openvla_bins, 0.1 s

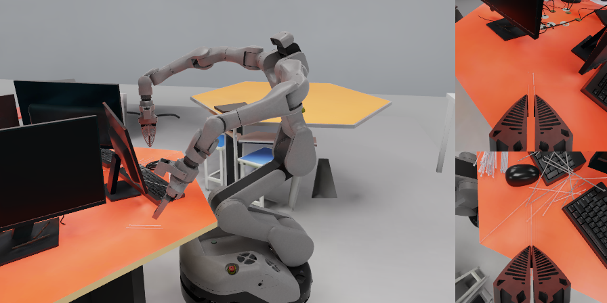R -422 -39 2346, 5 98 19, -98 8 -16, 1. L -260 229 1580, -53 78 32, 6 -34 94, 16. Base. Camera 814, 0 -94 -34

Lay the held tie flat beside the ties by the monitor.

135 120 119 128 128 127 0 133 116 130 125 141 128 45 128 128 128
